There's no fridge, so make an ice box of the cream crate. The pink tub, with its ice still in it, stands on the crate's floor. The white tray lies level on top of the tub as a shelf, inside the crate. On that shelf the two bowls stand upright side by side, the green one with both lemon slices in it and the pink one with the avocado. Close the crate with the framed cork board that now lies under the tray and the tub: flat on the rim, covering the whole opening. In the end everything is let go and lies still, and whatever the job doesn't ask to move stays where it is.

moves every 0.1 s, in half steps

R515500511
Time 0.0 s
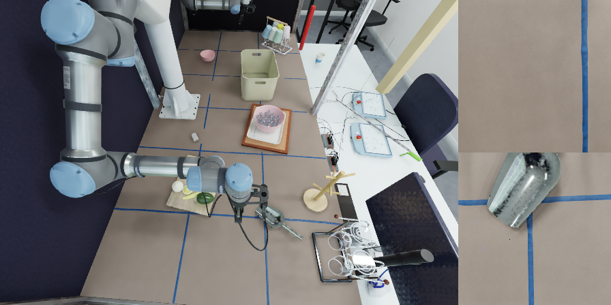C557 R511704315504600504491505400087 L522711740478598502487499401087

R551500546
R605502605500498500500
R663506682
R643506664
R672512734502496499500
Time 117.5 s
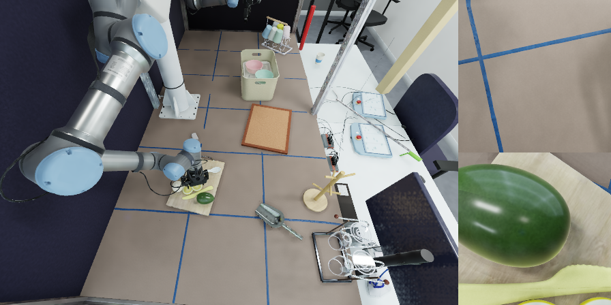C557 R454752360493598483406488467080 L536683695500600500473500404087

R503514503
R501512502
R501512502
R501510502
R503510503
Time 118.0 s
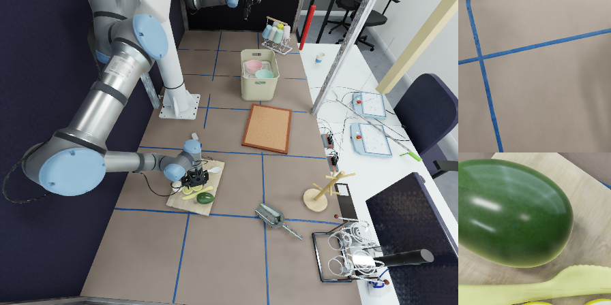C557 R454754360493598483406488467080 L536683695500600500473500404087

R503510503
R503510503
R501512502
R501512502
R501512502
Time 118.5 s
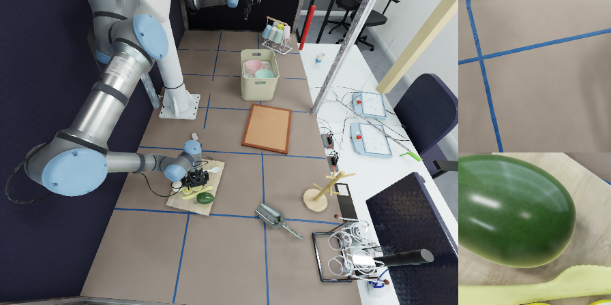C557 R454755360493598483406488467080 L536683695500600500473500404087

R503510503
R503510503
R503508503
R501506502
R501506502
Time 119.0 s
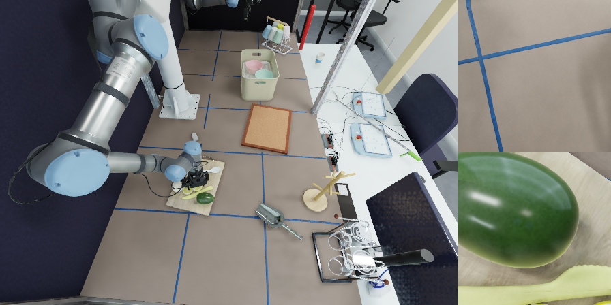C557 R454756360493598483406488467080 L536683695500600500473500404087

R501504502
R501504502
R501504502
R501504502
R501504502
R501504502
R501504502
R501504502
R501504502
R503504500
R503504500
R503496500
R503488500
R501488502
R501490502
R499494498500502500465
R499496498500502500465
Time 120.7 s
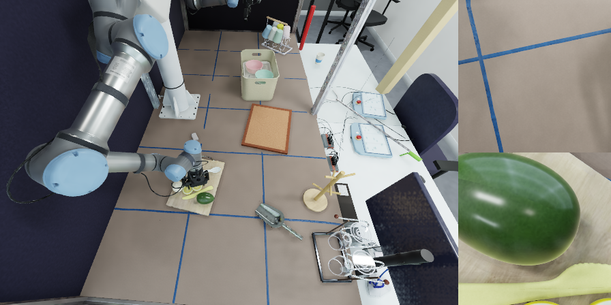C557 R454755361493598483406488467080 L536683695500600500473500404087

R500498497500500500465
hold
R500498497500500500476
R500498500500500500486
R500500500500500500486
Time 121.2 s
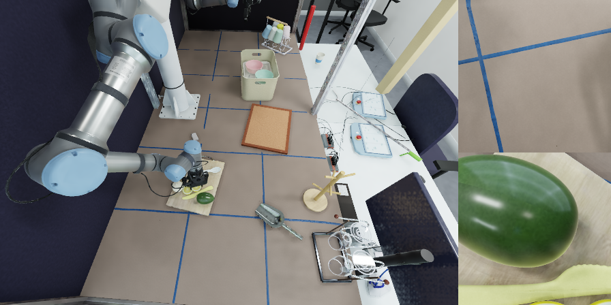C557 R454755360493598483406488467059 L536683695500600500473500404087

R500500500500500500486
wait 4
R500490500
R500480500
R500470500499500498490
R500464500496500498490
R500460500493500495490
R502460499492500494490
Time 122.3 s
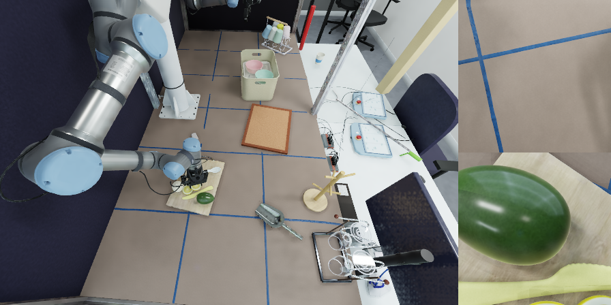C557 R455751360494598482406488467059 L536683695500600500473500404087

R502458499490500490490
R500458500488500489490
R500458500484500487490
R502458499482500484490
R502458499480500482490
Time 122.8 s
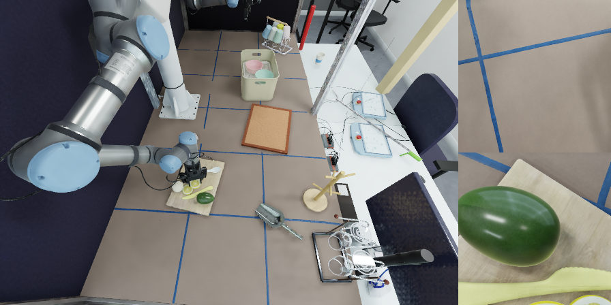C557 R455745360500597475406492468059 L536683695500600500473500404087

R502458499480500482490
R502468499484500487490
R500478500490500490490
R500488500493500495490
R500494500
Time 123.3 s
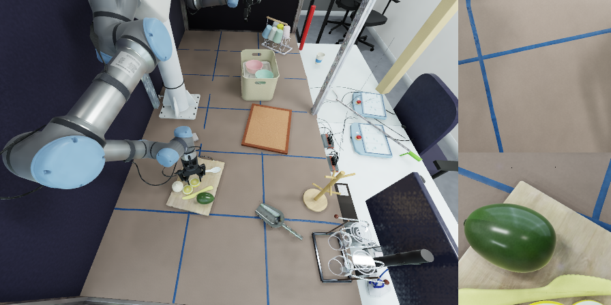C557 R455740360506595468405495468059 L536683695500600500473500404087

hold
hold
hold
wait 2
R502502506
R513508523502496499490
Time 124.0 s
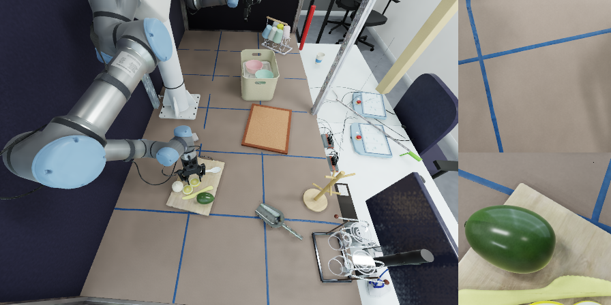C557 R455740360506594467405495469059 L536683695500600500473500404087

R532516551503490500490
R555526589503484500490
R579532627504478502490
R604530661506472501490
R626522694506468501490
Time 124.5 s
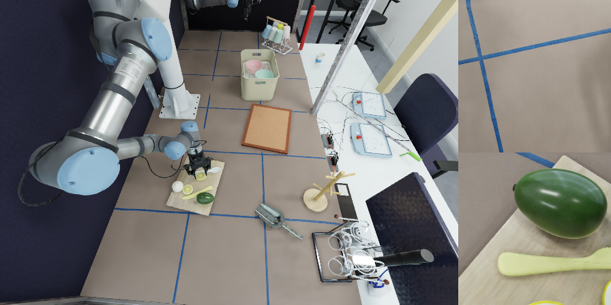C557 R463744374509595469408495460059 L536683695500600500473500404087

R645506723506462501490
R616500679506470501490
R628480696504468499490
R637456711504464499490
R612460670503472500490
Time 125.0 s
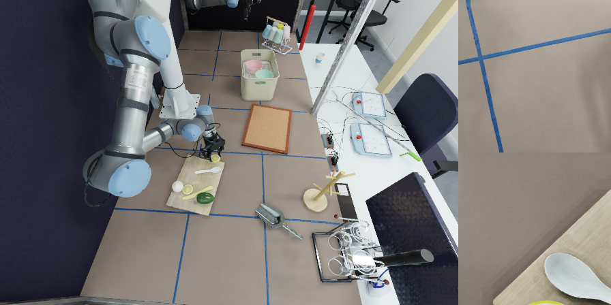C557 R483743403514595473417496445059 L536683695500600500473500404087

R627436691502466499490
R635408705502464499490
R608420665502470499490
R616394679502466499490
R619370685502464496490
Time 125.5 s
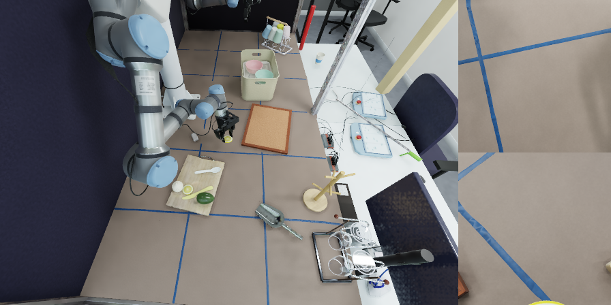C557 R500732431518595476427497431059 L536683695500600500473500404087

R594390645500472497490
R598368653500468497490
R592352649499468496490
R591334651499466496490
R583328644499466496490
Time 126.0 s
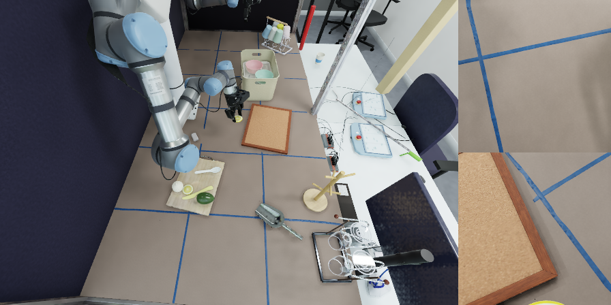C557 R515712454524595480440498420059 L536683695500600500473500404087

R570336626499470496490
R554358600499474496490
R539392572499482496490
R525428546500488497490
R516456526499494498490
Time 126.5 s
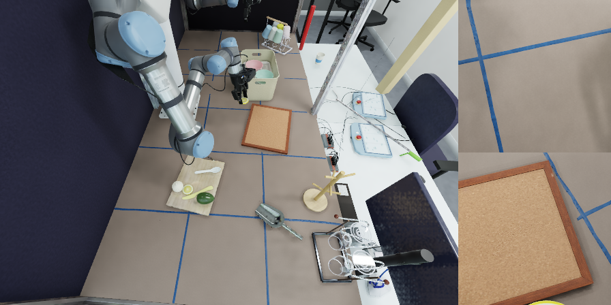C557 R522694468528594482450498413059 L536683695500600500473500404087

R510474515
R506486508
R505492503
R504494502
R504496502
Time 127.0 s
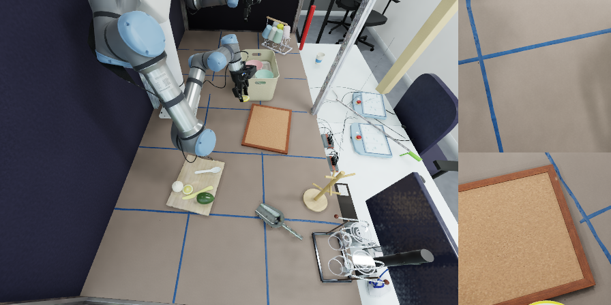C557 R523691469528594482451498413059 L536683695500600500473500404087

R503498500
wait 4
R504504507
R516510526502496499490
R536520556502492499490
R559530594503488500490
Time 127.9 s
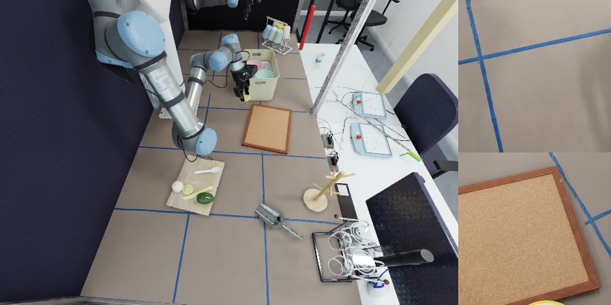C557 R525692472529594482452498412059 L536683695500600500473500404087

R578540633501484502490
R596548670501480502490
R609552701501476502490
R616552726501472502490
R591538679500478500490
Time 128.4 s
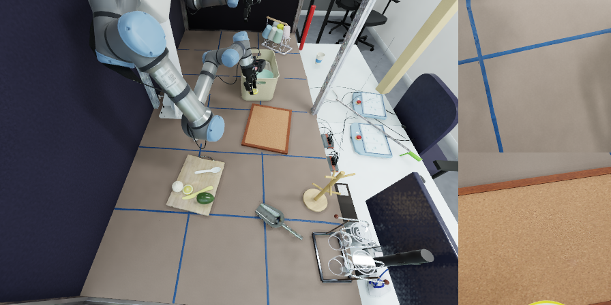C557 R540699497530594486461499408059 L536683695500600500473500404087

R591534692500476500490
R591528702502474499490
R594524724502472499490
R594516739502468499490
R586508740502468499490
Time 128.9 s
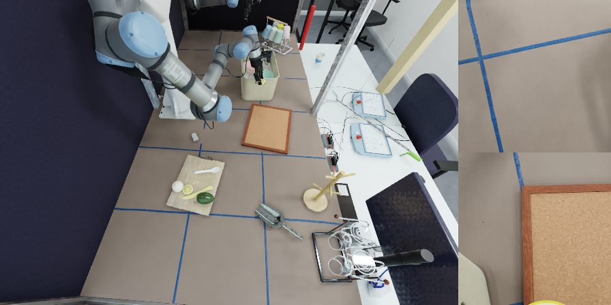C557 R555703528532594491474499403059 L536683695500600500473500404087

R575498729502470499490
R562490711502472499490
R549484688502474499490
R536482660502478499490
R525482627500480500490
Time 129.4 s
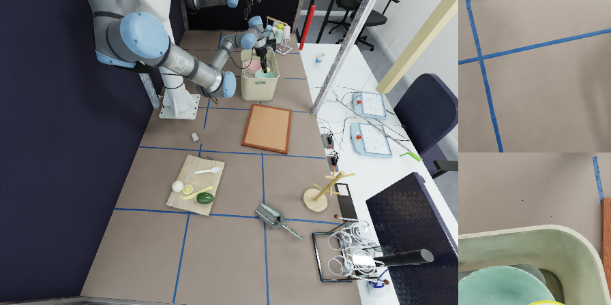C557 R565702558534594496488500401059 L536683695500600500473500404087

R515486594500486500490
R507490562500490500490
R502494537
R498496520
R497498513
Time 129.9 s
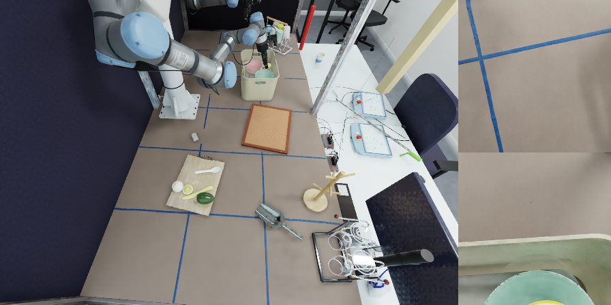C557 R567701566534594497493500400059 L536683695500600500473500404087

R495500509
R495500507
R495500504
hold
hold
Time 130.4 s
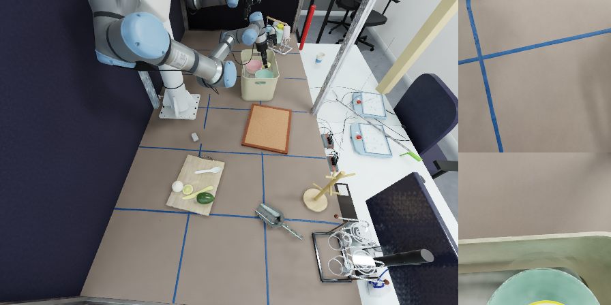C557 R566701568534594498494500400059 L536683695500600500473500404087

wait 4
R502502496
R502504496
R502504496
R502516496
R500526497
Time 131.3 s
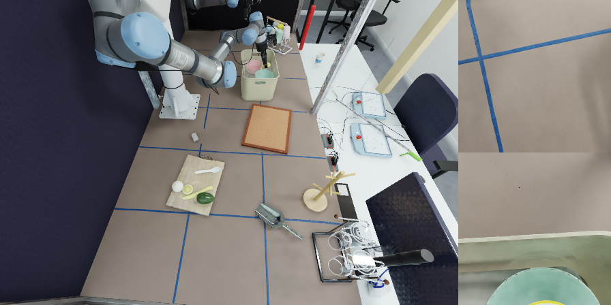C557 R566701567534594498493500400059 L536683695500600500473500404087

R502536499
R500540500
R497544503
R497546503
R497548503
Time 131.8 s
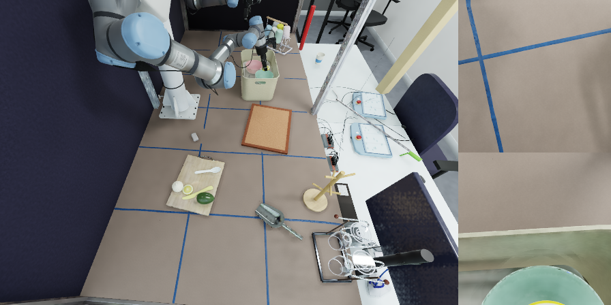C557 R567706567534594498493500400059 L536683695500600500473500404087

R497546500
R497546500
R497546500
R498548501
R498546501
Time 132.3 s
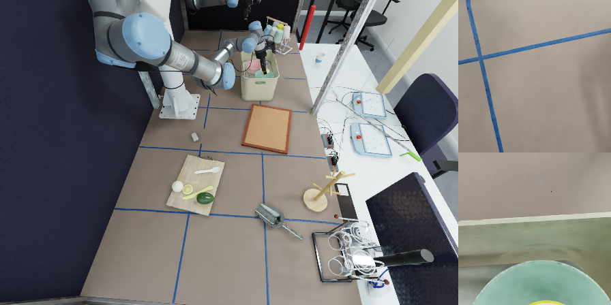C557 R566713567534594498493500400059 L536683695500600500473500404087

R498544501
R497540503
R497536503
R497534503
R497530503
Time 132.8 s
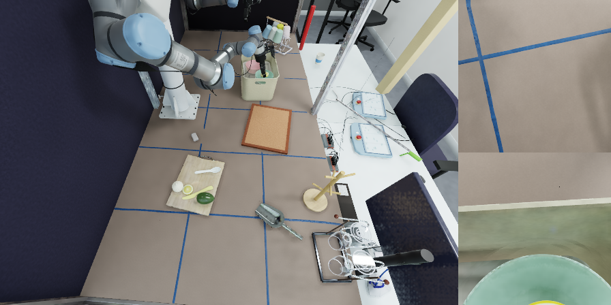C557 R566719567534594498493500400059 L536683695500600500473500404087

R498526504
R498522504
R498518504
R499516506
R499514506
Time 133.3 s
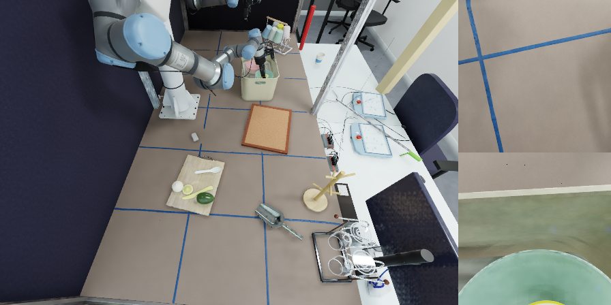C557 R566723566534594497493499400059 L536683695500600500473500404087

R498512507
R499508508
R499508508
R499506508
R499506508
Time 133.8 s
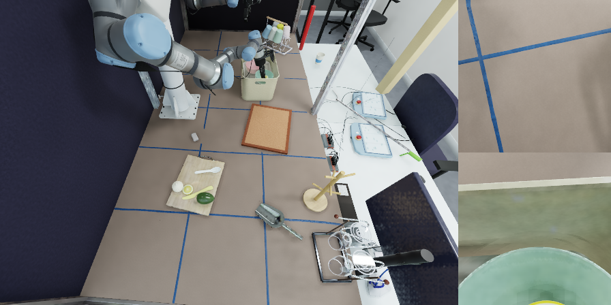C557 R566725566534594497493499400059 L536683695500600500473500404087

R496504508
R496504508
R496502508
R498504507
R498504507
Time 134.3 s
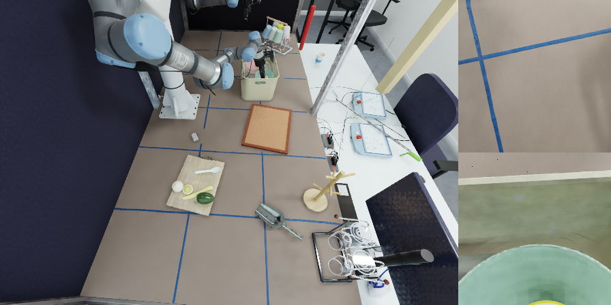C557 R566727566534594497493500400059 L536683695500600500473500404087

R498504507
R499504508
R499504508
R499504508
R498502510
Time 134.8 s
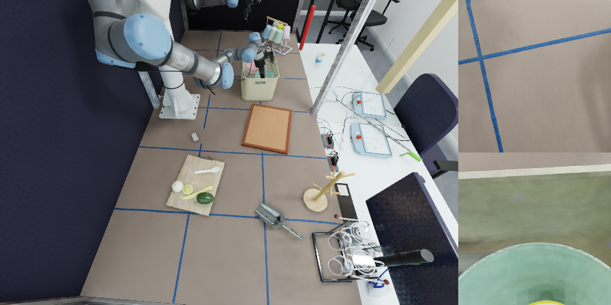C557 R566728566534594497493499400059 L536683695500600500473500404087

R498500510
R498498510
R499496508
R498496507
R499496506
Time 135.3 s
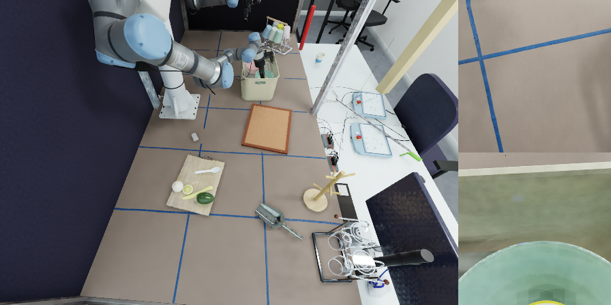C557 R566728567534594497493500400059 L536683695500600500473500404087

R500496503
hold
hold
hold
hold
R499500498500500500514
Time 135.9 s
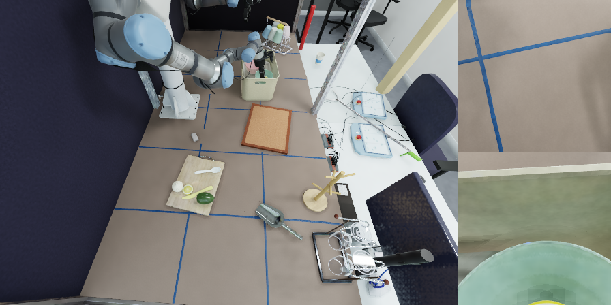C557 R566728567534594498493500400059 L536683695500600500473500404087

R499500498500500500512
R500502497500500500512
R500504497500500500512
R499506496500500500509
R499506496
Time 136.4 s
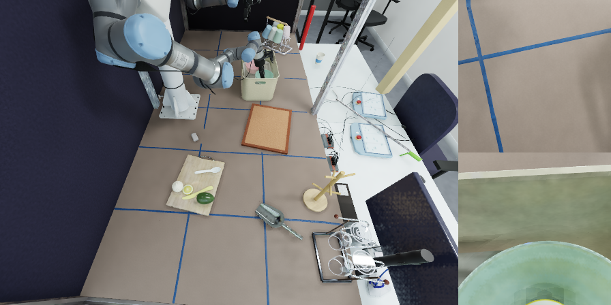C557 R566727567534594498493500400070 L536683695500600500473500404087

R500504497
hold
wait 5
R500488500
R500476500
R500464500
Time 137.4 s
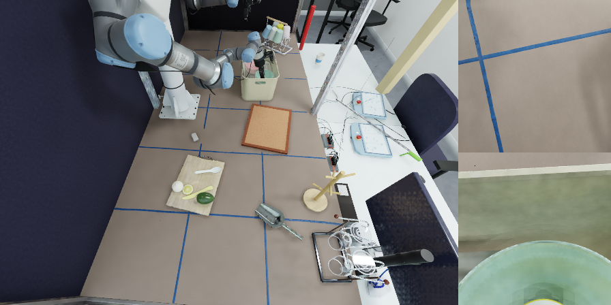C557 R566727567534594498494500400070 L536683695500600500473500404087

R500462500
R503458497
R505454496
R505452496
R505456496
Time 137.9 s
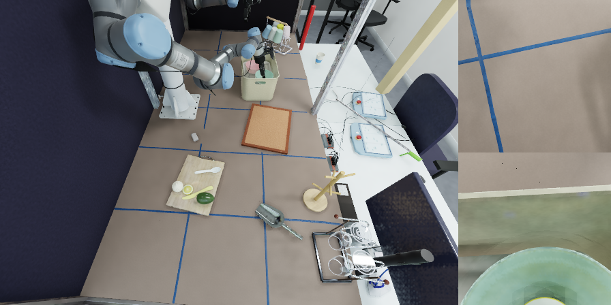C557 R566721568534594498494500400070 L536683695500600500473500404087

R505456496
R505454496
R505452496
R503458495
R503456495
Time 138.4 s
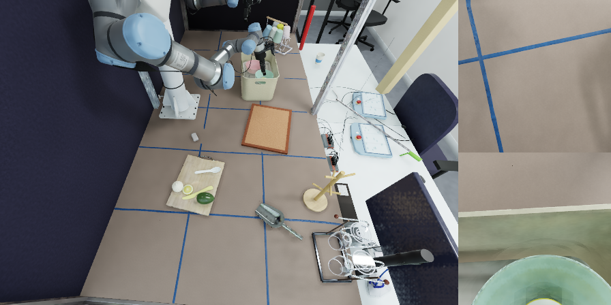C557 R566714568534594498494500400070 L536683695500600500473500404087

R503456495
R505452496
R503456497
R503456497
R503452497
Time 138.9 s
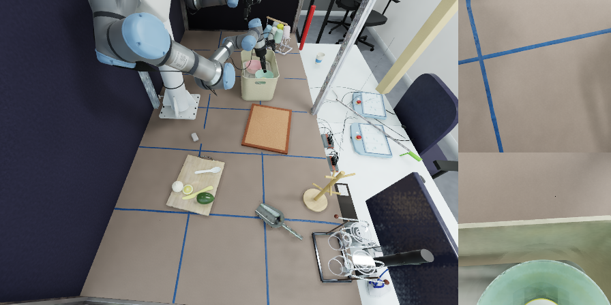C557 R566709567534594498494500400070 L536683695500600500473500404087

R503448500
R503452500
R504460502
R504470502
R504480502
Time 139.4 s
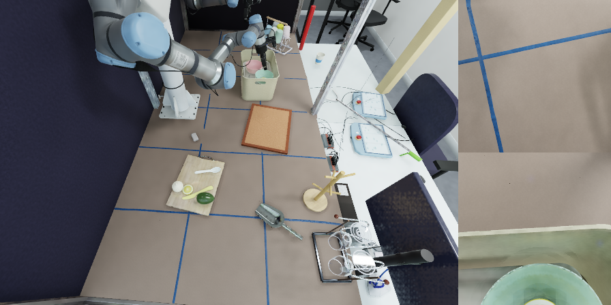C557 R566704567534594498494500400070 L536683695500600500473500404087

R504486502
R504488502
R504490502
R503490503
R501492502
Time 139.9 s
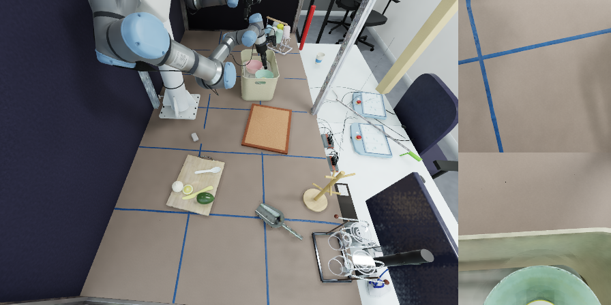C557 R566702567534594498494500400070 L536683695500600500473500404087

R501496502
hold
hold
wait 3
R498502494
R494502484498502501500
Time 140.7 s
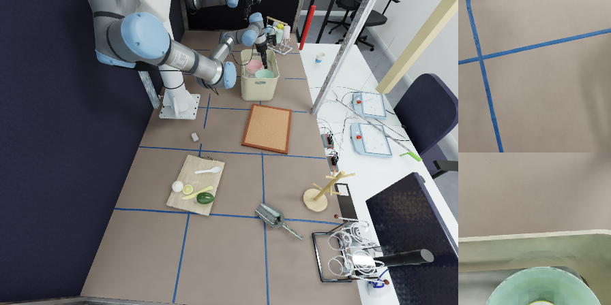C557 R566702567534594498494500400070 L536683695500600500473500404087

R489502465
R482502440498506501500
R473502414498510504500
R462498388498512504500
R452494363498514504500
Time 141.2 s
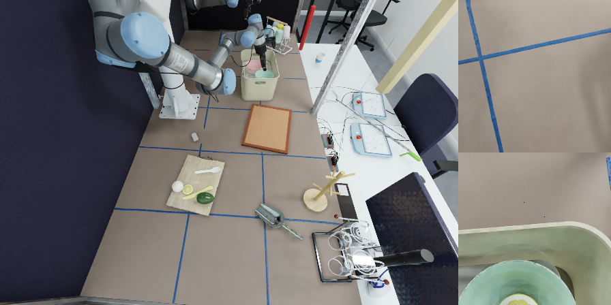C557 R563701559533594497490500400070 L536683695500600500473500404087

R440488339499514506500
R426480320498516507500
R414474301498516507500
R400466287498518507500
R388458276498518507500
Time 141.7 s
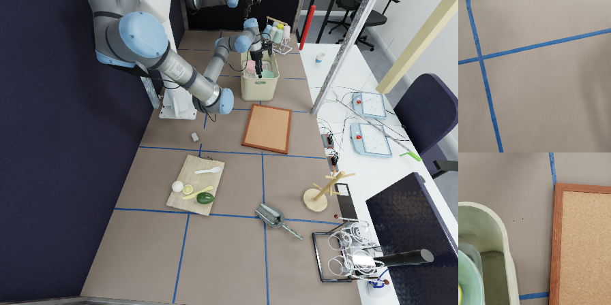C557 R552698532530595494483499402070 L536683695500600500473500404087

R377452269498518507500
R404462320498514504500
R398458320498514504500
R394454321498514504500
R383448314499514506500
